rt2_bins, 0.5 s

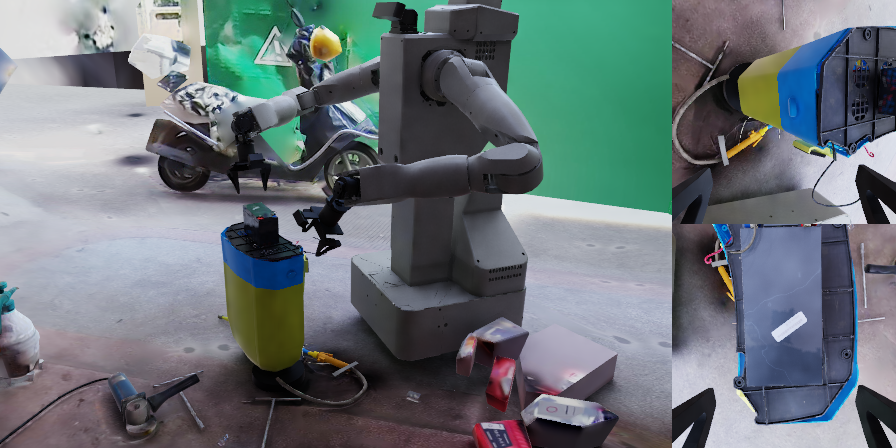R 592 -67 621, -4 34 -94, 99 11 0, 89. L 489 271 550, 36 -43 -83, 13 -86 50, 90. Camera 942 1776 1176, -31 -89 -34, -94 33 0

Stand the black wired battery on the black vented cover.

0 129 120 132 128 128 128 0 128 128 128 128 128 128 0
